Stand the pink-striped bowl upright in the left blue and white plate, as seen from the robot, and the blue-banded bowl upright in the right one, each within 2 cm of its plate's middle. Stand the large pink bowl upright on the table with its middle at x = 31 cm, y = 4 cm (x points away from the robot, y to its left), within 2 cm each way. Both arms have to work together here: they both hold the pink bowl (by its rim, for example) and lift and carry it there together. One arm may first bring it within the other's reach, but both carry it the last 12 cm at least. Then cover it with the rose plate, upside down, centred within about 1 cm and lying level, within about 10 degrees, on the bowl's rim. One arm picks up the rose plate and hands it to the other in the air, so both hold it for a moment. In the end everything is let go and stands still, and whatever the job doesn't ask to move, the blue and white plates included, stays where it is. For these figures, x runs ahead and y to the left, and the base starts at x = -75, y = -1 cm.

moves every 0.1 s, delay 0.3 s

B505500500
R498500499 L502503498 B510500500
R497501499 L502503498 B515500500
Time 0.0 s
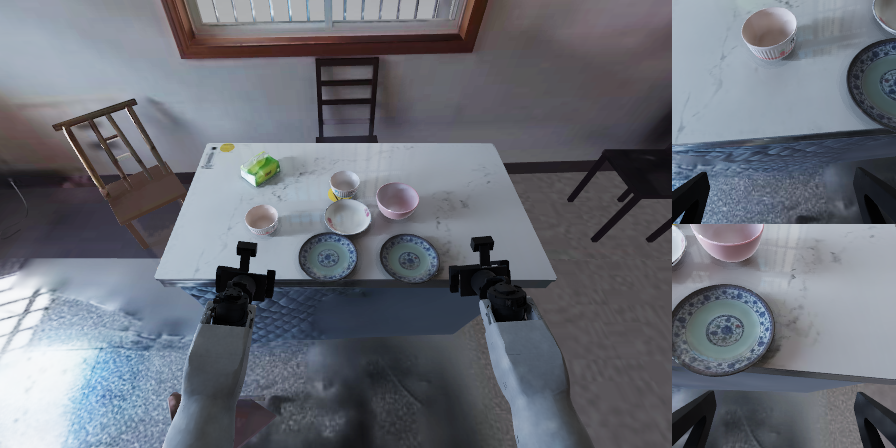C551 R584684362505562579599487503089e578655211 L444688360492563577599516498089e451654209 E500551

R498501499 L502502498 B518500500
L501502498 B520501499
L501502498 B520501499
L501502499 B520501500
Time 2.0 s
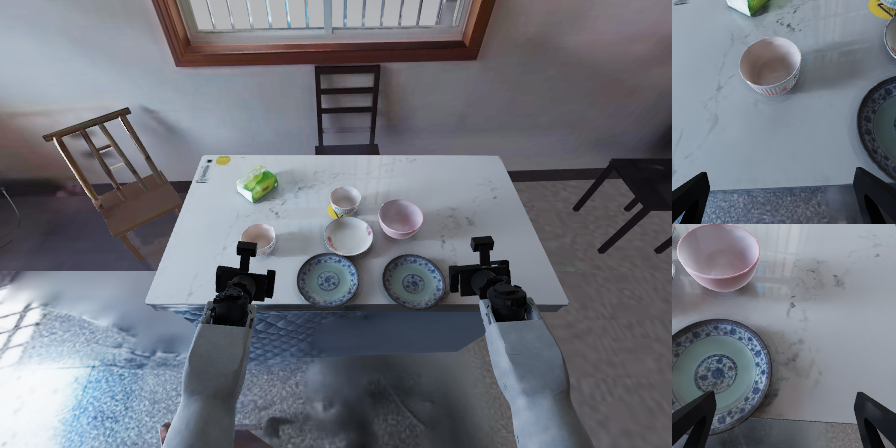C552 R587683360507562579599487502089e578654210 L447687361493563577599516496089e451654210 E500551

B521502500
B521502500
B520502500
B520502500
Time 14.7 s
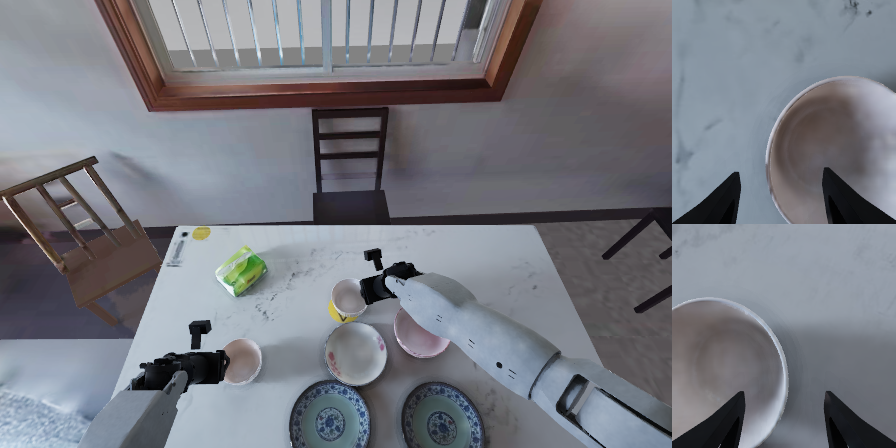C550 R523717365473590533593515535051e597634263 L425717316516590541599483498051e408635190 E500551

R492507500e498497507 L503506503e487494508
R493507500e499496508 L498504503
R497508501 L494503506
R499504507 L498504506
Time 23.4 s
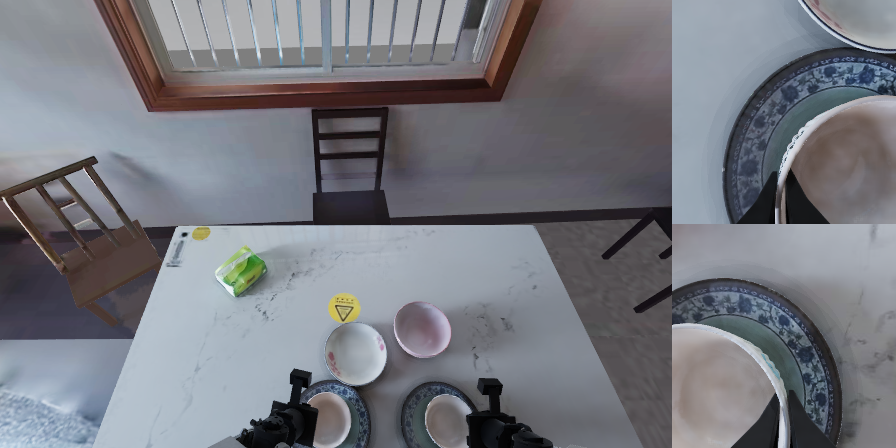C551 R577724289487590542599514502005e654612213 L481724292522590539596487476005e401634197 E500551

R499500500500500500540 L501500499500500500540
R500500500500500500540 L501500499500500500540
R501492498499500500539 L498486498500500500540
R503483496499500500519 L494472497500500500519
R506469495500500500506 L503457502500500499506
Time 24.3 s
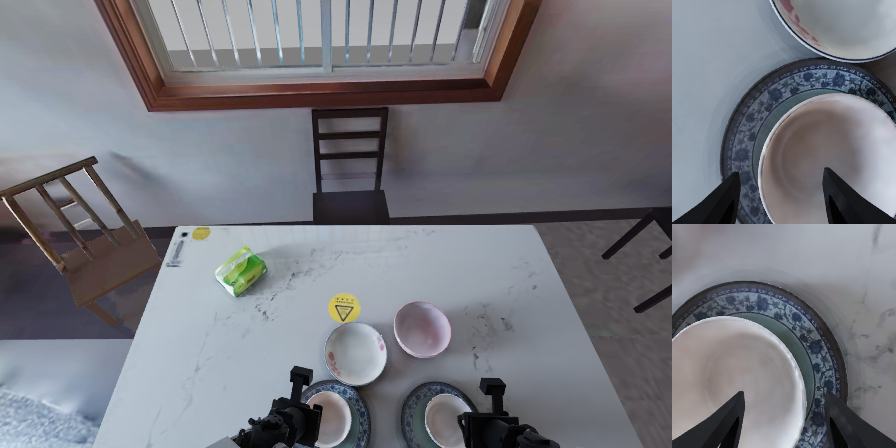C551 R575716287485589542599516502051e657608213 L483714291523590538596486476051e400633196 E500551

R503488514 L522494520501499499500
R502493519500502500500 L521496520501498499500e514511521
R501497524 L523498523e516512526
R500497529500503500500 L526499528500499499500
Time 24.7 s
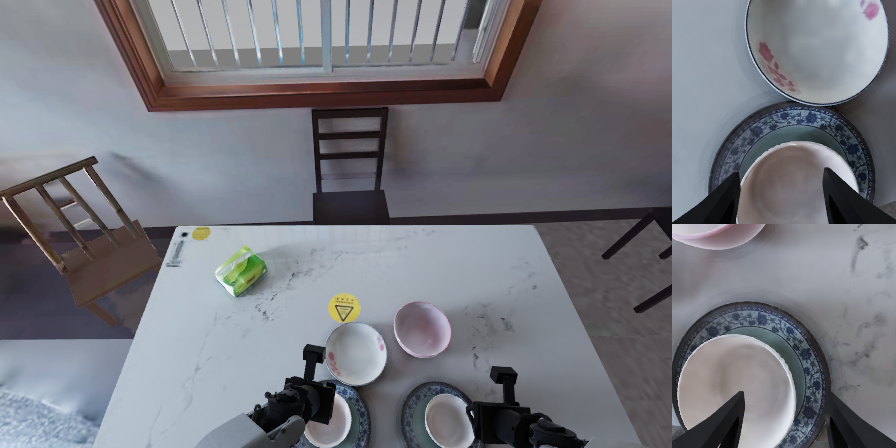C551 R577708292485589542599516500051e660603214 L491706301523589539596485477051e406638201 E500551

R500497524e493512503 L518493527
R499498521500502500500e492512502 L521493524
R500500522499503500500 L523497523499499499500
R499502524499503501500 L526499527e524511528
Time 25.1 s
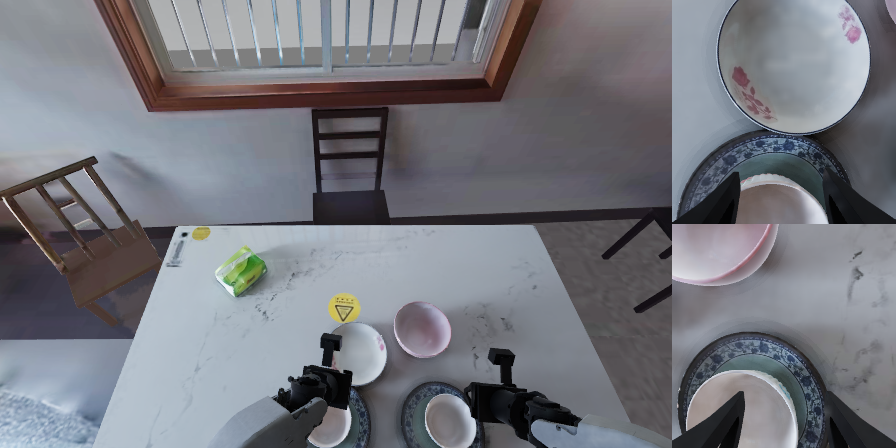C551 R577706299486589543599517498051e659605217 L499708306523590538597485479051e412642208 E500551

R498500520 L523495521e515506525
R500497524501502500500 L521494523501499499500
R500498526500503500500 L520496527501497499500
R499499530500503501500 L526499528
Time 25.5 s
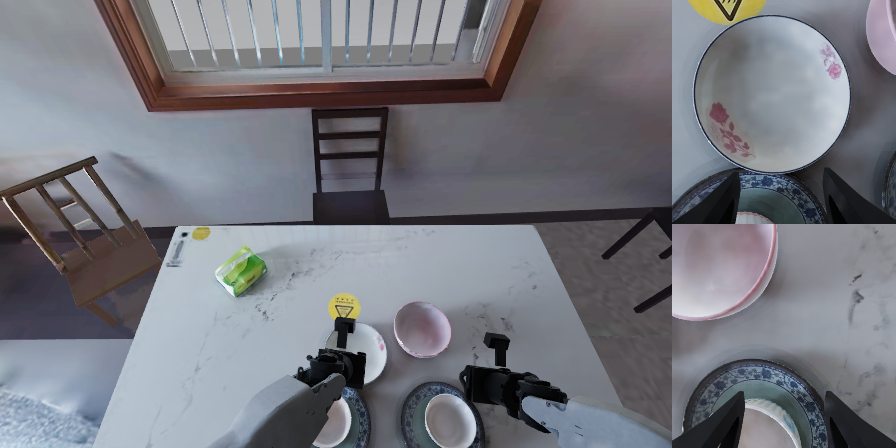C551 R577706308487589543598518494051e655610219 L509707316524590537597483480051e422647216 E500551

R498497523 L523496520
R499498522500502500500 L522494521e516502524
R500499524500503500500 L523497523500499499500e518502526
R500500526500503500500 L523499526
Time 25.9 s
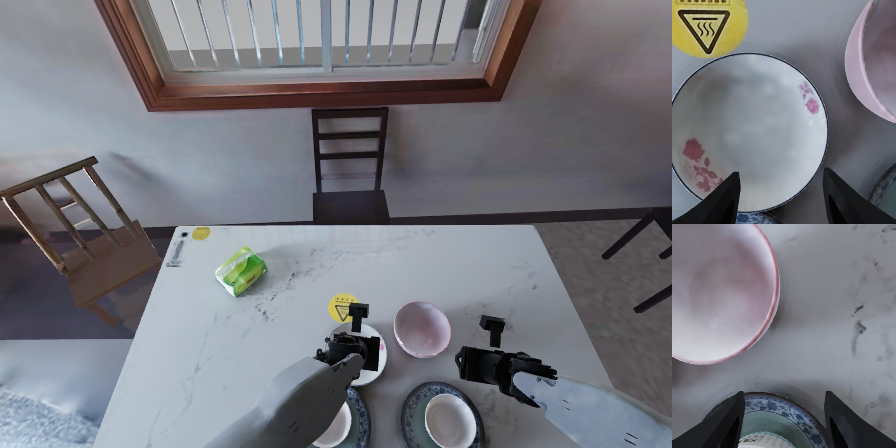C551 R576705318487589544598519491051e652614222 L516707325523589539597482482051e430649224 E500551

R498497522 L518495524501498499500
R500497517500502501500e491509505 L517494519
R501499513e492508503 L514497514
R500501510 L511499513500498500500
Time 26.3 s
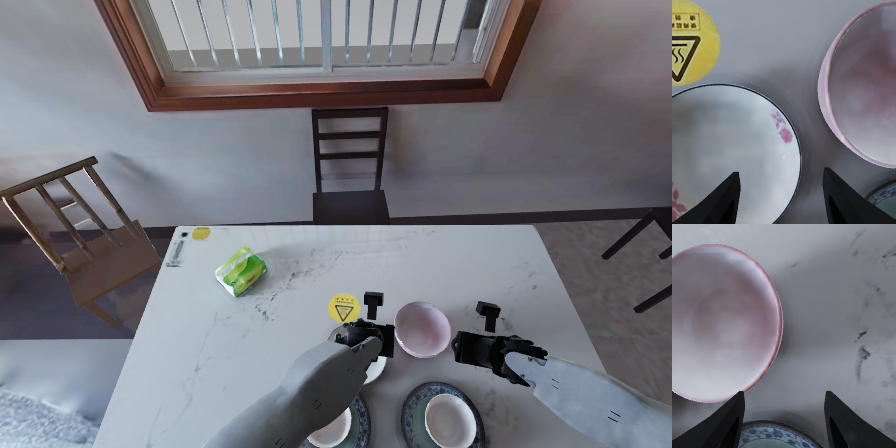C551 R576705326488589544597519488051e649617226 L525707332524589538597481482051e437650232 E500551

R499503505 L509498511e506498514
R500501505499501500500 L508498508e502498514
R501500505 L505496510
R501499506 L502497510
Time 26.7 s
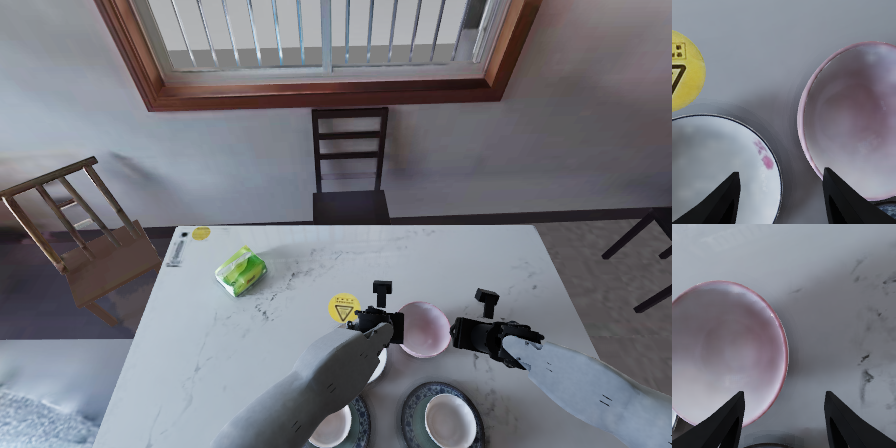C551 R576703332487588545597521487051e646620228 L531705337524589539597480484051e443650237 E500551

R501499506 L502499509
R501500506 L506498507
R501500505 L505498506
R501500503 L502498504
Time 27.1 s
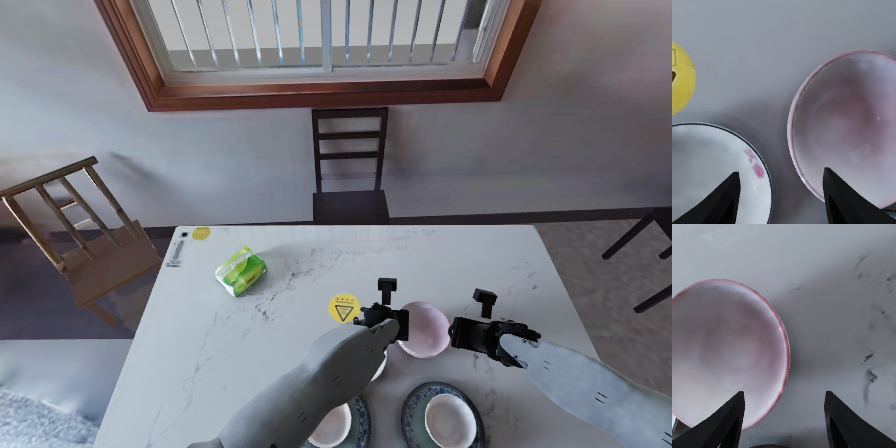C551 R575704333487589544597521486051e645621228 L533705339524589539597481484051e444650240 E500551

L500499502
L499499501e496499504
L499499501e496499504
L498498503
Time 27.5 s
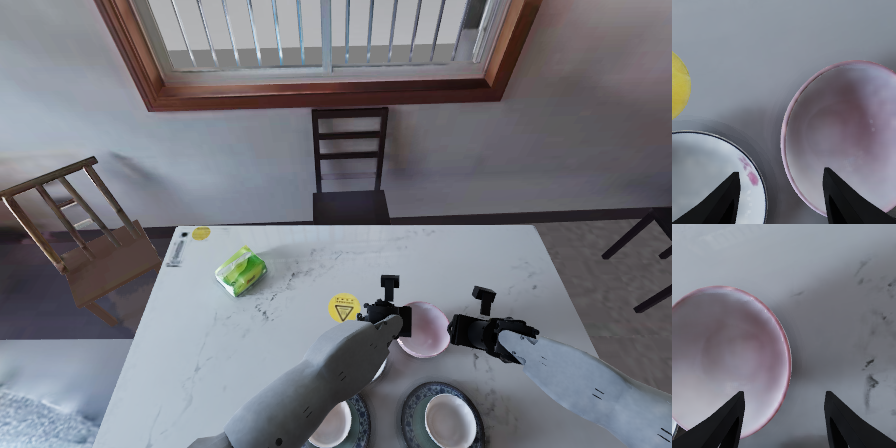C551 R575704334487589545597521486051e645621229 L535705341524589539597480484051e446649242 E500551

L497500502
hold
hold
hold
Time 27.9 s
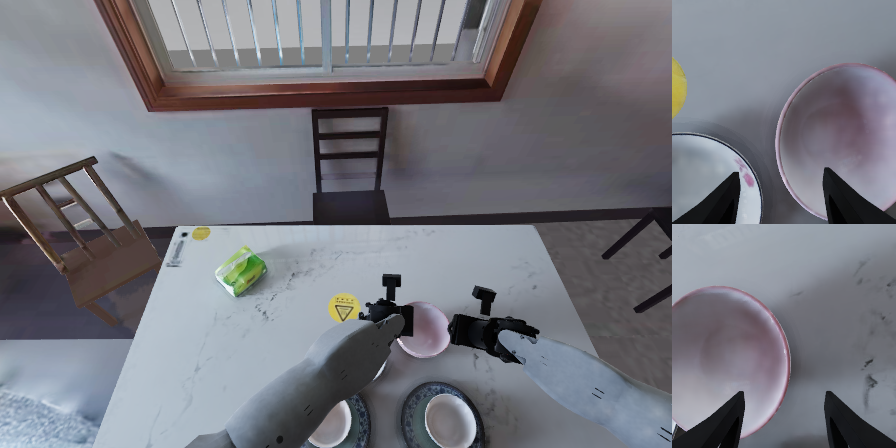C551 R575704334488589544597521486051e645621229 L536704341525589539597480484051e446649243 E500551

hold
hold
hold
hold
hold
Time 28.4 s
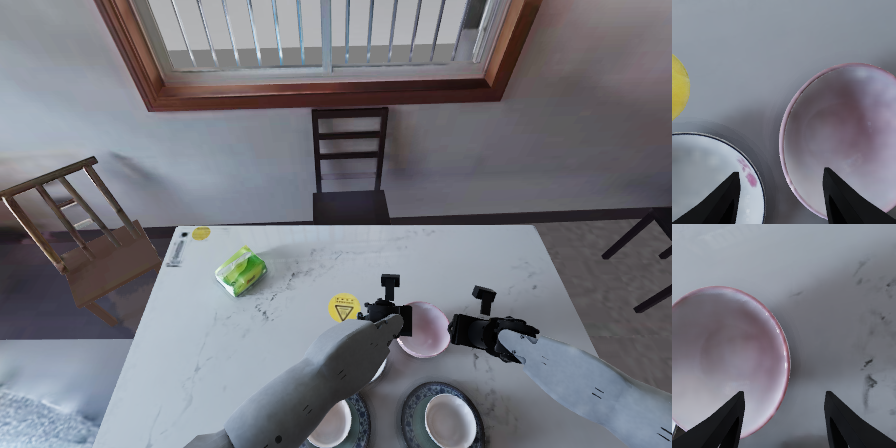C551 R575704334488589544597521486051e645621229 L535705341525589539597480484051e446649243 E500551

hold
R499509503500501500500 L503509502
R498517506 L505517503
R496524508 L507524505
R493523507 L508523504
R495516505 L509514503
R496512505 L508511504
R496512505 L507511504
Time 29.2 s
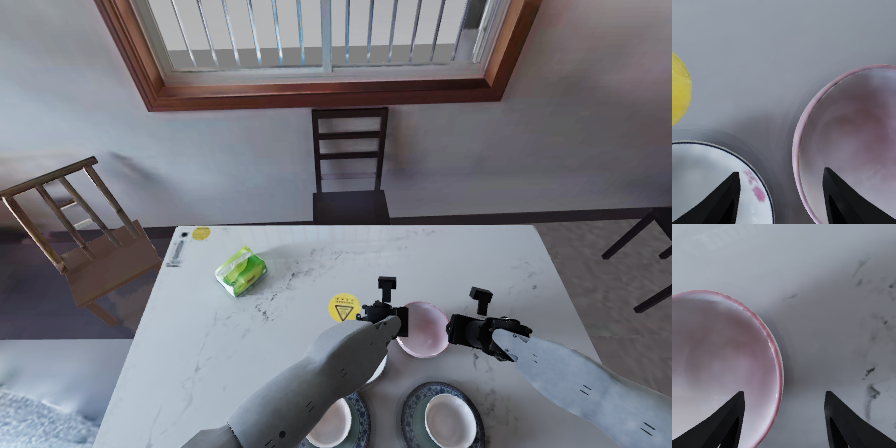C551 R576711336489589544597520484051e642624231 L534712343523589539597481486051e446649245 E500551

R497512505 L508511503
R495509502 L506508501
R496507502 L506506500
R497506503 L506505501
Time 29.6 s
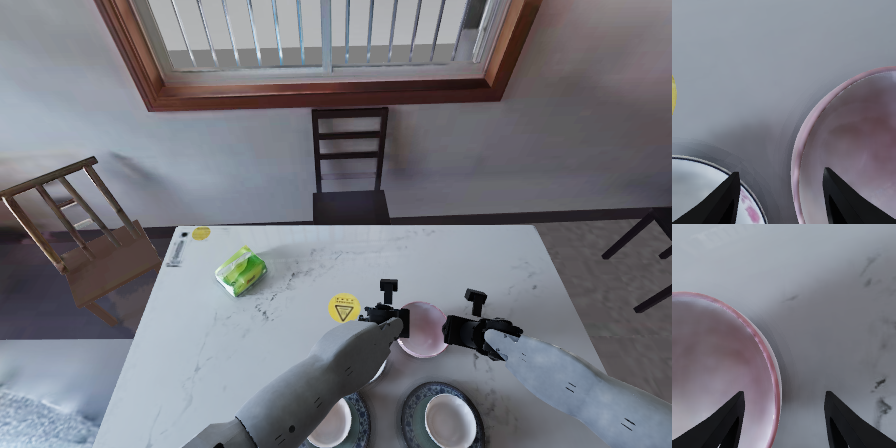C551 R575716338489589544597520484051e639626232 L536717345523589539597481485051e449648246 E500551

R497508503 L506506501
R496508502 L506507501
R496508502 L506507501
R497504502 L505504500
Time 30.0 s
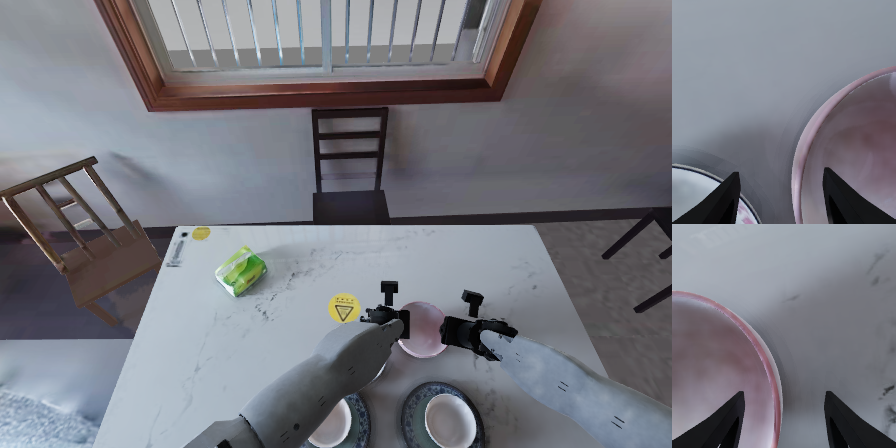C551 R575719339489589544597520484051e637628233 L537720345523589539597481486051e450648247 E500551

R498501501e496504497 L505500500
Re497503497 L504499499
R497500500 L505498499
R497502498 L504499499
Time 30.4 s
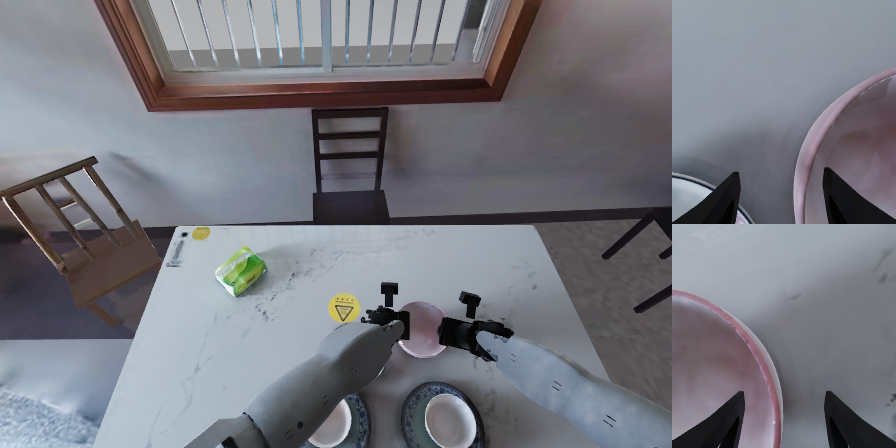C551 R574721339489589543597520484051e635629233 L537722345523589539597481486051e451648248 E500551

R497502497 L502500499
R498501499
hold
hold
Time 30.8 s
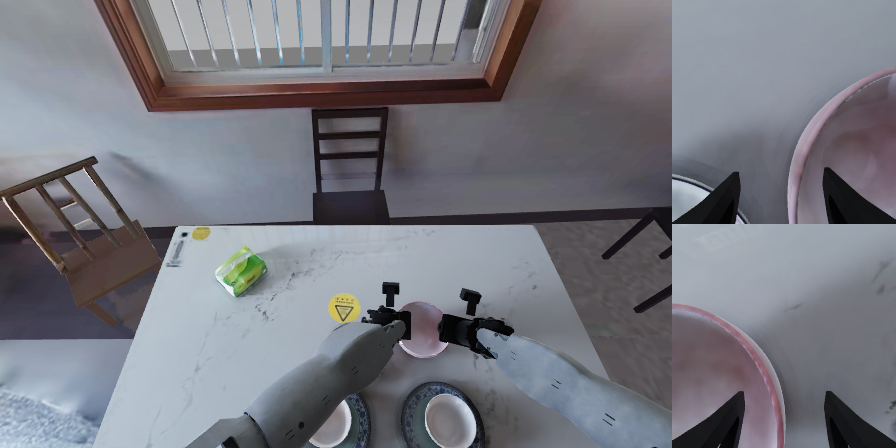C551 R574720341489589545597520484051e635630233 L538722345524589539597481485051e452648248 E500551

hold
R500500500501500500460 L500501500500500500460
R500500500501500500460 L500500500500500500460
R500501499500500500462 L500500500500500500462
R501501500500500499483 L500500500500499500483
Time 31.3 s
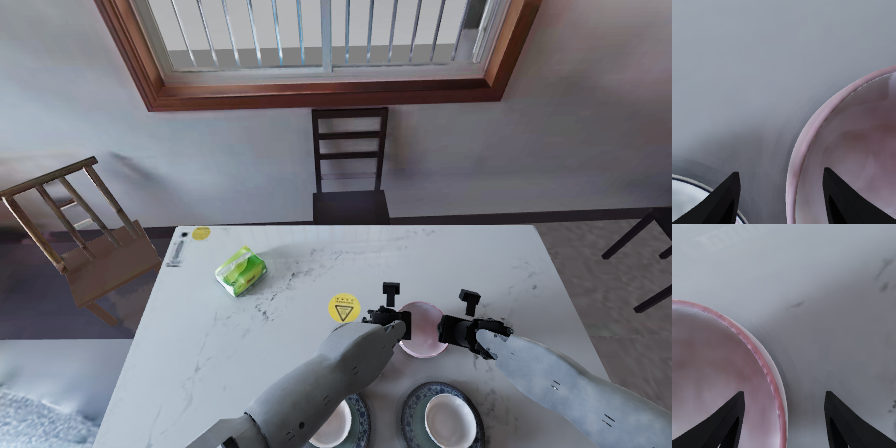C551 R574720341489589545597520484045e634630233 L538722345524589539597481485045e452648248 E500551

R502500500500501499495 L498501500500499500494
R502499501500501499495 L499501500500500500494
R502500500500501499495 L499500501500500500494
R497490503 L494489505
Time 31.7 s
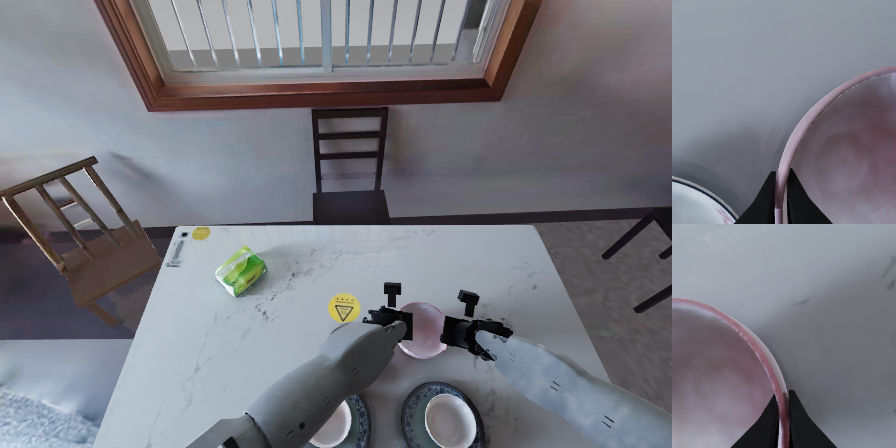C551 R573721340487588545597521485006e634630233 L539722345525589539597480484007e452648248 E500551

R491478508 L490478507
R482467516 L481466515
R474460523 L472458524
R468468526 L467467527
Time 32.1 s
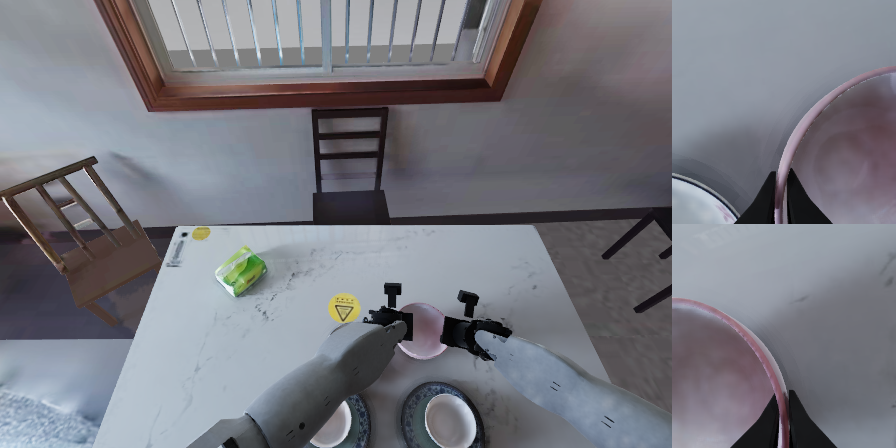C551 R572720339489589543597520485006e634630234 L539721344524589538597481484007e451648248 E500551

R465481525 L465480526
R466492521 L467491521
R465495520e469516514 L464496519
R465496520e467516514 L464496520
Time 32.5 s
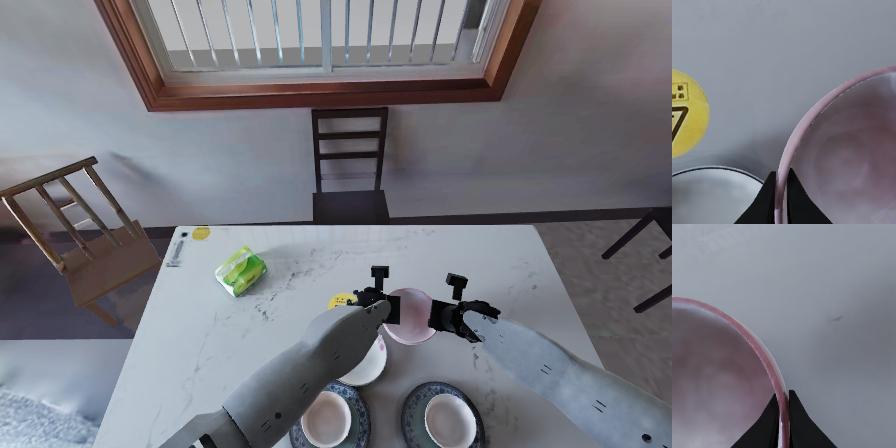C551 R562708346489589544597519485006e630632238 L529709351524589538597480484007e444647249 E500551

R464496519 L464496521e471487515
R464496519 L463496520e469485515
R463495519 L460493523
R463495519 L462494520
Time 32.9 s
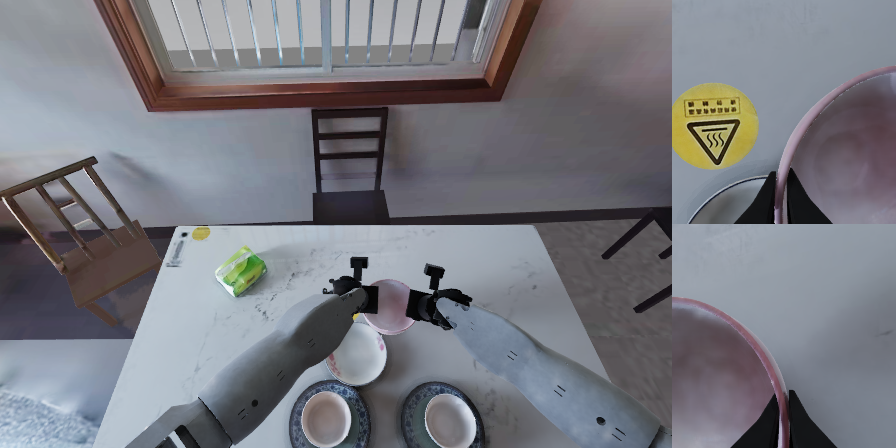C551 R549708351489589543597519485006e619637243 L516709356524589538597480484007e436644252 E500551

R463497517 L462496518
R463499517e463510513 L462499517e474485511
R467499515e466509510 L466499515e475484511
R472504512 L470502516
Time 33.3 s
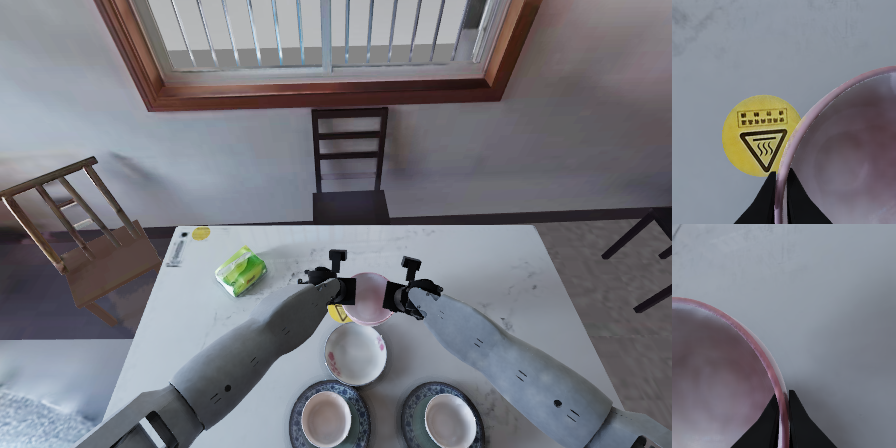C551 R538707356489589544597519485006e609640249 L504709361524589538597481484007e427640255 E500551

R479508510 L478507511
R485509509 L484509509
R488507507 L487507507
R492506506 L492505507e493493508
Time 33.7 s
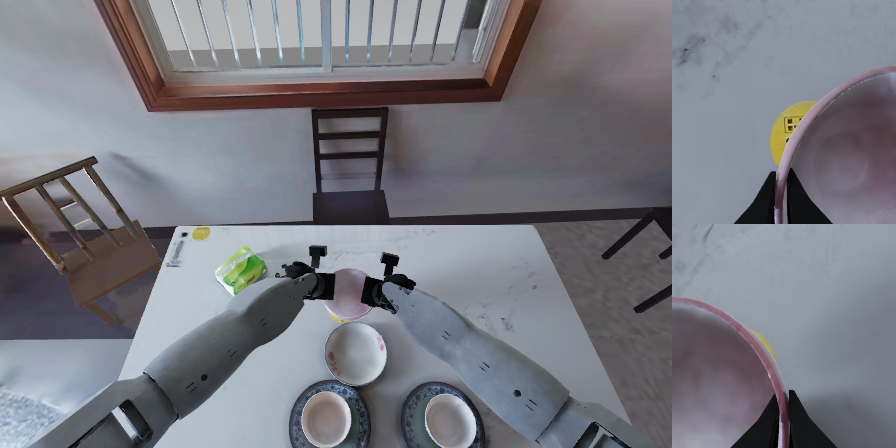C551 R524709361489589544597520485006e596644253 L490711366524589538597481484007e418635258 E500551

R495505506 L494504507e494492509
R496504505e490503498 L493501509
R496503505e490504498 L495502506
R496505504 L495503505
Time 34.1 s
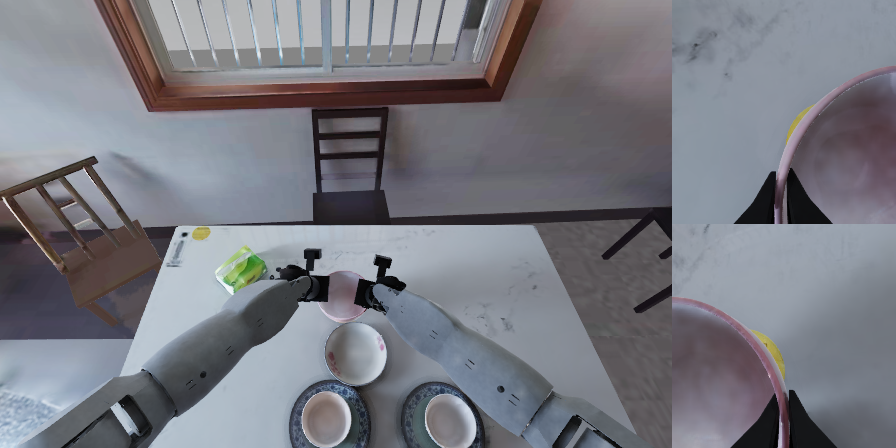C550 R521711358489590543597519484006e592641250 L488713363524589538597481484007e417631256 E500551

R497506503 L496505503
R498505503 L498503504
R499501504 L499500505
R500498505 L500497505e497496505
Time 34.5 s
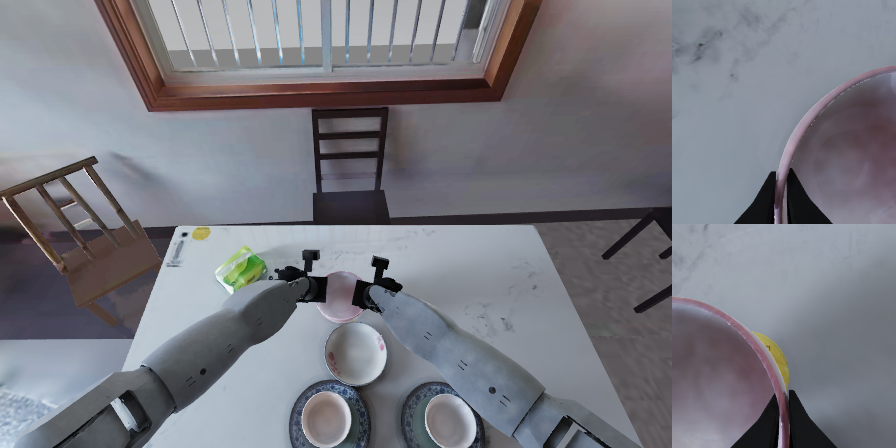C550 R520714358489589544597519484006e589642250 L486715364524589538597481484007e417631257 E500551

R500497505 L500495505e497496505
R500497504 L500494507
R501497504 L499495505
R501498503 L499496504
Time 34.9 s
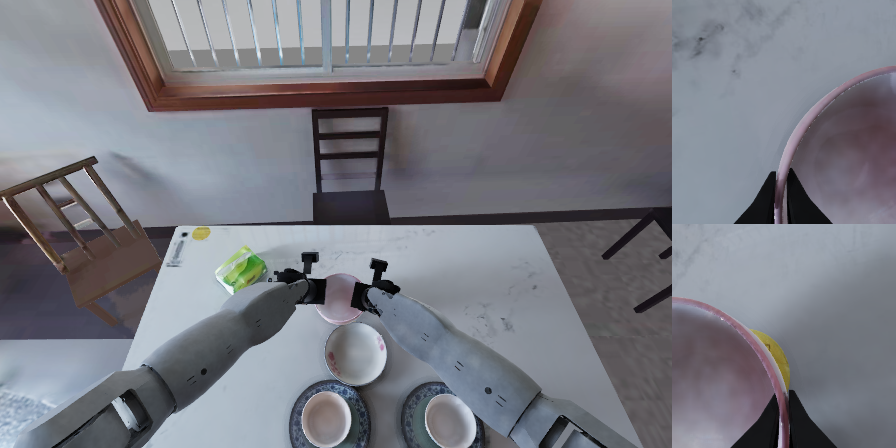C550 R520716358489589543597519484006e588642250 L486717363524589538597481484007e417630258 E500551

L499496503
L500497502
L500498502
hold
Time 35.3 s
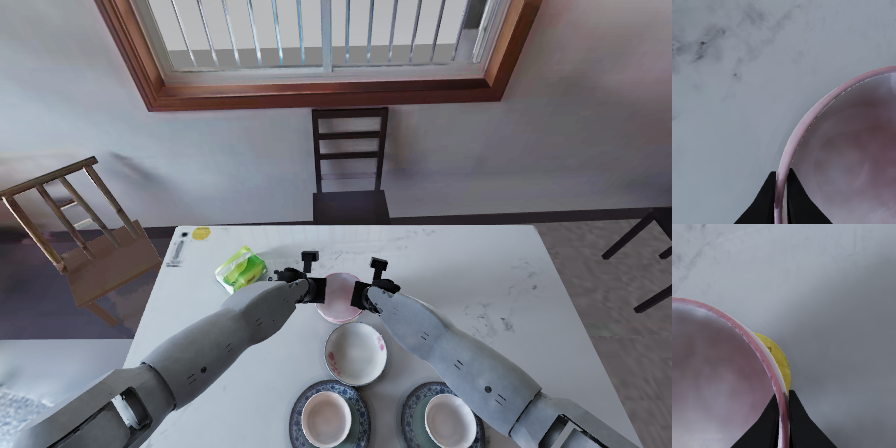C550 R519715359489589544597520484006e588642250 L486716364524589538597481484007e416630258 E500551

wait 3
R500504501 L501503502
R501506502 L501506503
R501508503 L502507504
R501507503 L501507503
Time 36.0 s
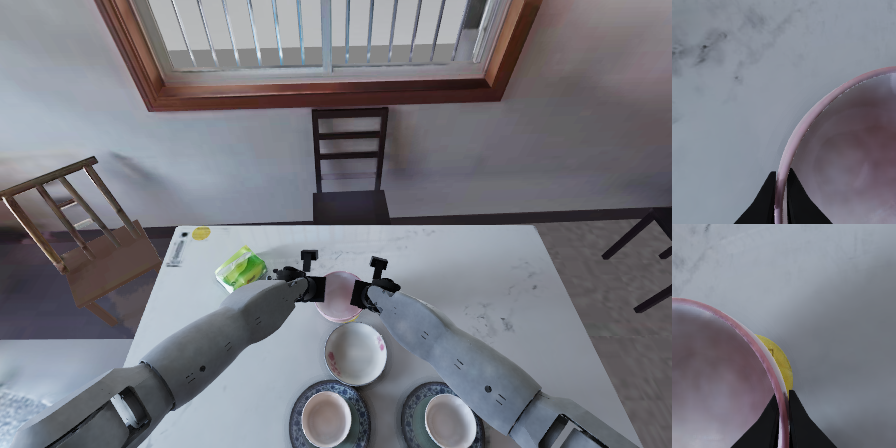C550 R519715359489589544597520484006e588642251 L486716365524589538597480484007e416630258 E500551

R502508502 L502508502
R502508501 L501508502
R502507500 L501507501
R502504499 L501504500
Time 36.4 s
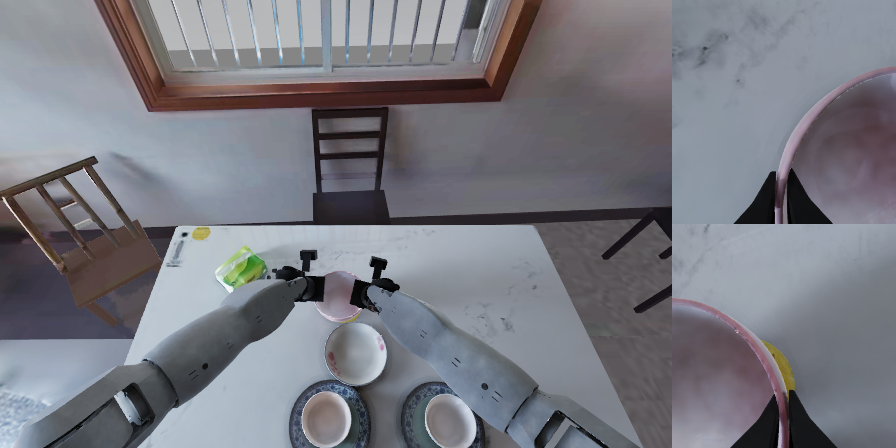C550 R519717361488589545596521484006e587642251 L485718366525589538597480484007e417630259 E500551

R501502499e496502497
R501502499e496502497
R501503498 L500502499
R501503498 L500503498
